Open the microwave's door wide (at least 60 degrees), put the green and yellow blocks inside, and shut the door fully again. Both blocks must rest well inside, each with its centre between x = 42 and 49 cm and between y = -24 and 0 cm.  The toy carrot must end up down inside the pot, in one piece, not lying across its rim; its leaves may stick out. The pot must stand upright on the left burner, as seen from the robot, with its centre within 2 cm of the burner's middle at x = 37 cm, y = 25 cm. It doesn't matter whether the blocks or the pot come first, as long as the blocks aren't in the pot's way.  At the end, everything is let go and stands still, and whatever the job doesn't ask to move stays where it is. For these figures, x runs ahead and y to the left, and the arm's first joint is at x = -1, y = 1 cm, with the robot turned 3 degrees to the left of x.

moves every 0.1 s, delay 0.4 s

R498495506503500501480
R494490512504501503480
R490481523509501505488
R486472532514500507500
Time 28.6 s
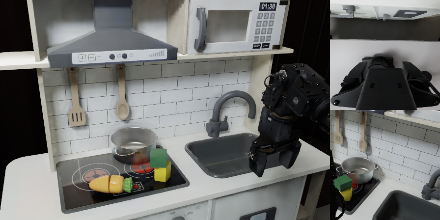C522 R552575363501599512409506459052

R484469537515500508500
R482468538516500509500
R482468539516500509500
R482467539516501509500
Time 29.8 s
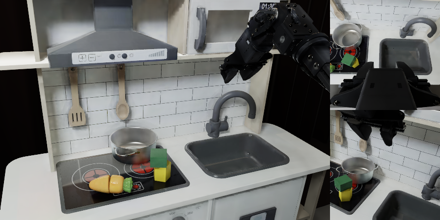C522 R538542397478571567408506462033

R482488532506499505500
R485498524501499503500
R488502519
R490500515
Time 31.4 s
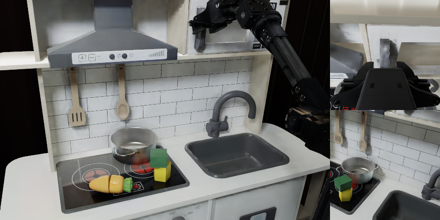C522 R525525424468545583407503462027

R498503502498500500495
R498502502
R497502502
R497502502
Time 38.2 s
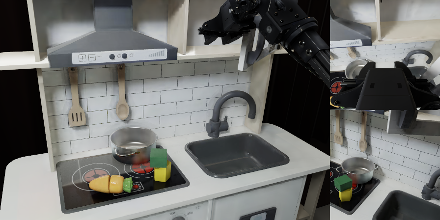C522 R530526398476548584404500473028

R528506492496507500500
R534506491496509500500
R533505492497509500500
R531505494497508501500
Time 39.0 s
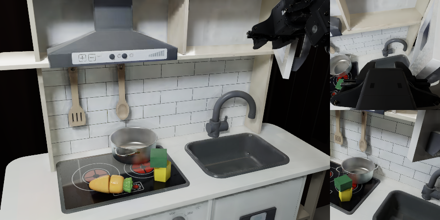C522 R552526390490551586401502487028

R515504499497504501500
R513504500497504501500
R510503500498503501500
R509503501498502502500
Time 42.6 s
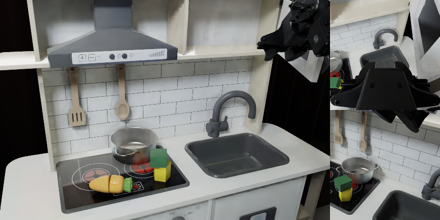C522 R556532389501556583400501501032

R467526501499496499500
R467526501499497499500
R468527501499497499500
R466529502498497498500
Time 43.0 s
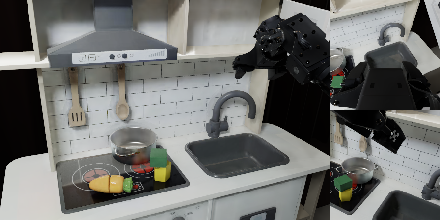C522 R546541389502557582400501501051

R467530502498498498500
R467530502498497498500
R468529502498498498500
R468529502498498498500
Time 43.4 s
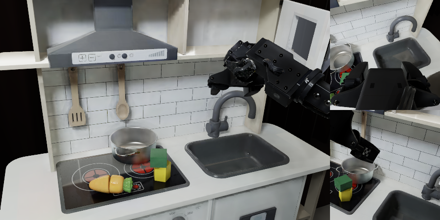C522 R535550389500557582400499500051

R468530502499498498500
R468531501499498498500
R470528500498498497500
R474524500498498497500
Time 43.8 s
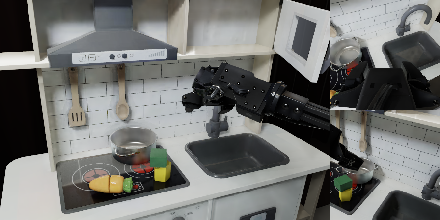C522 R524560390499558581400498500051

R479521500
R483517500
R486513500
R488512499
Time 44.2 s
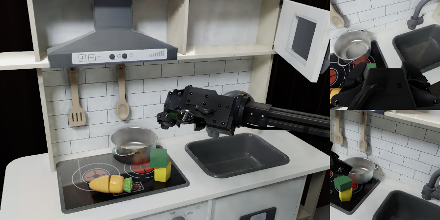C522 R513570391499560580400499500051

R490511499
R490509499
R491508500
R491508500
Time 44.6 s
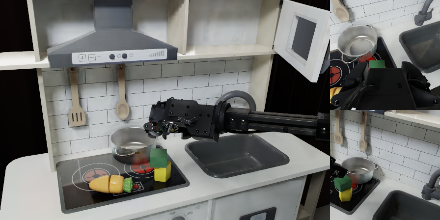C522 R508575391499560580400500499051

R491508499
R492506499
R494504499
R495502499
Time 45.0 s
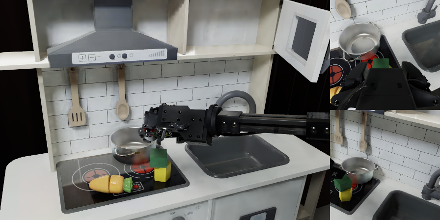C522 R506577392499560580400500499051

R496502499
R496502499
R496502499
R496501499
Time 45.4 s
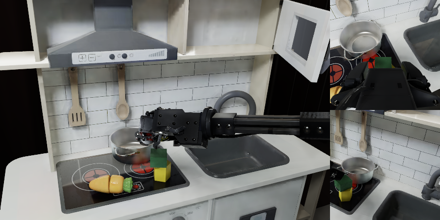C522 R504579391500560580400501499051

R496501499
R496501499
R496501499
R496501499
R497501499
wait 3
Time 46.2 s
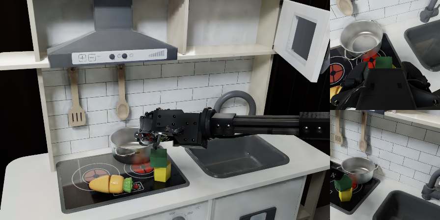C522 R504579391499560580400501499051

hold
R501508506
R503516511
R506524514
R508527517499503498500
R507525516499503498500
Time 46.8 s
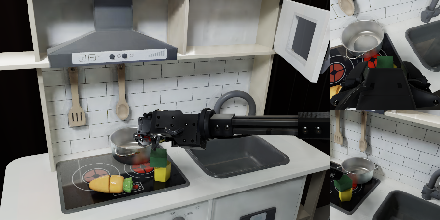C522 R503579391498560580400500497051

R506523514498502498500
R506514509499502498460
R507507504499502498460
R505504501499502499462
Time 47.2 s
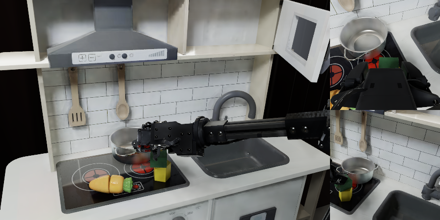C522 R502586396496559581400499496051

R505503501499502499465
R505503501499502499465
R505503501499501499465
R508494498
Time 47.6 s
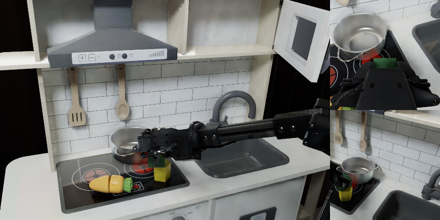C522 R502590398497560580400500496036

R510484495
R511476492
R510468491
R507478494
R501487497501501503490
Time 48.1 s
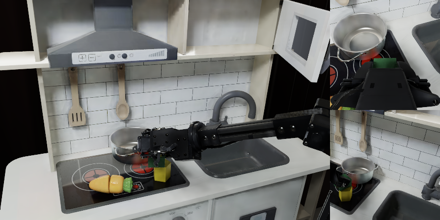C522 R502590398497560580400501496036

R500494499
R501495499
R501495499
R501495500
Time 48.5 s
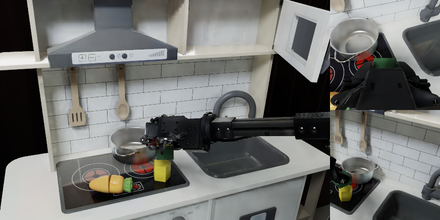C522 R507584396500561580400503498036

R501495500
R501495500
R501495500
R501495500
R501496500
R500497500
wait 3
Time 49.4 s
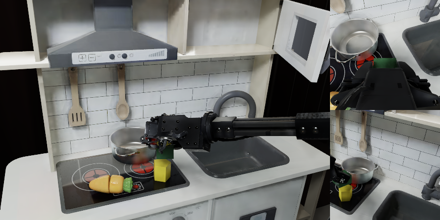C522 R507583395500560580400502498036

R506494503
R511487507501499500490
R520475515504499501490
R528467522505500501490
R533461525505500502490
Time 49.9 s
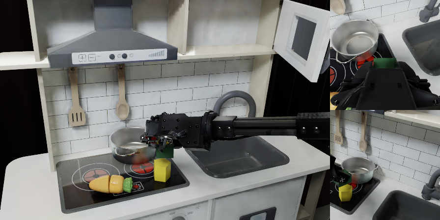C522 R506582395500561580400502498036

R536459527506501502490
R538458528506501502490
R539459528506501502490
R539459528506502502490
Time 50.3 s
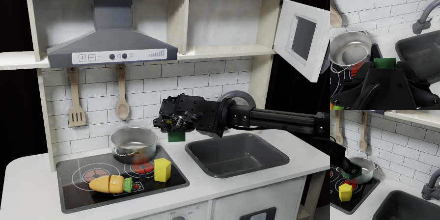C522 R513573401498558581400504495036

R539459527506502501490
R539460527506501501490
R539462529506501501490
R537467532505502501490
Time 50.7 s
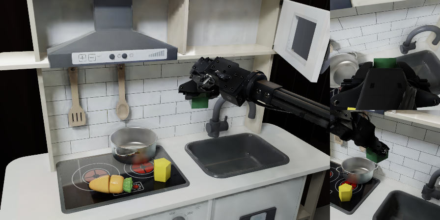C522 R526557411494553585400503492036

R534472534504503501490
R526484538502503500490
R518494541
R510502532
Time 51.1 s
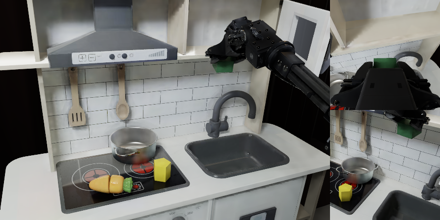C522 R538538420491544589401501489036

R505507533
R502507534
R501509533
R501514529
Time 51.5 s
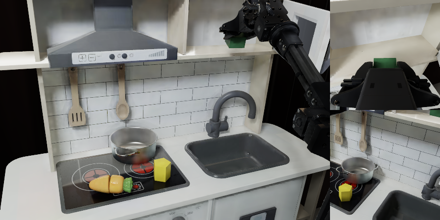C522 R546529432492540591400501490036

R502513523
R503511519
R503510516
R503509513
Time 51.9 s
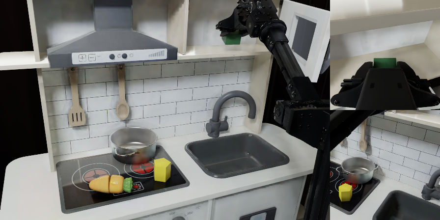C522 R545529443492540591400501491036

R503510510
R503511508
R504511508
R504513508
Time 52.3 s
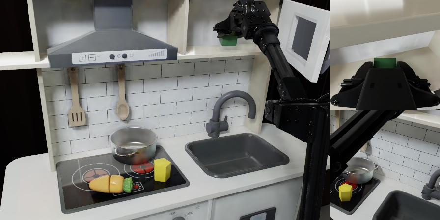C522 R544531448492540591400501491036

R504512507
R503511506499500500514
R504511505498500500512
R504511504498501499510
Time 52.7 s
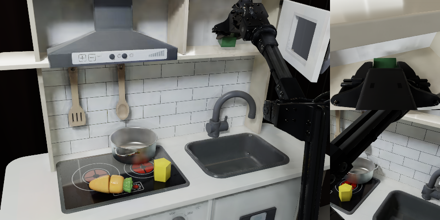C522 R544532450492540591400501491036

R504511504497501499500
R504510504
R504509504
R504508504
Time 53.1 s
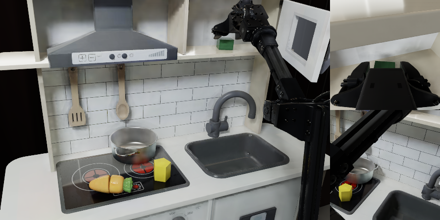C522 R544532451491538592401500490046

R504509504
R504509504
R504508504
R504508504
R504509504
R504510504
R504509504
R504508504
R504508504
R504509504
R504509504
R504508504
R504508504
R504508504
R504508504
R503507504
R503506503
R503506503
R503505502
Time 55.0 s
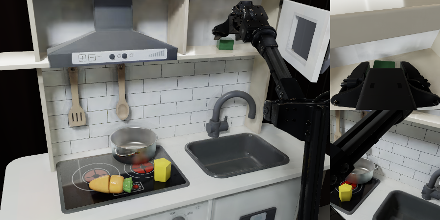C522 R544533451491539592400500490046

R503506502
R503506503
R503505502
R503506503
R503506503
R504504494
R505502485
R505501474
R506493464
R505493470
R504496470
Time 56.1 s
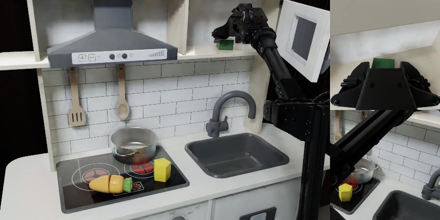C522 R544535450491542591400501490046

R502501467499500499500
R501501471
R496506473499497499506
R490517472496494498506
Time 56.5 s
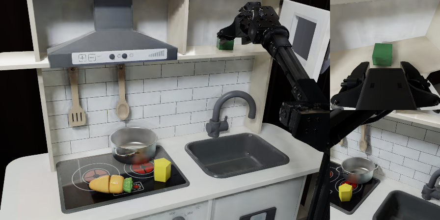C522 R546533439491542591401501490046

R483525475494492497500
R478526478494490497500
R479526483494491498500
R479527484494491498500
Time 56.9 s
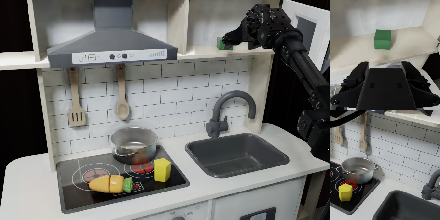C522 R547535428491544589401502489049

R478528483494490497500
R478529482494490497500
R478529482494490498500
R478530482493490498500
